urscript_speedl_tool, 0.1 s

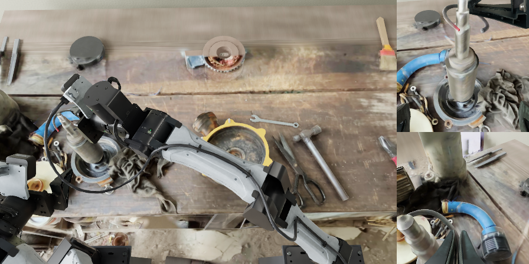R -290 601 319, -83 39 39, 46 9 88, 6. L -332 610 179, 14 49 86, 99 -2 -15, 90. Camera 870, -1 92 40, 100 2 0

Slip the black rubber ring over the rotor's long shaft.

speedl(in_tool([-0.040, 0.001, 0.021, 0.01, -0.07, 0.00]), a=5) # right
rq_move(246) # right
speedl(in_tool([0.000, 0.000, 0.000, 0.00, 0.00, 0.00]), a=5) # left
rq_move(21) # left
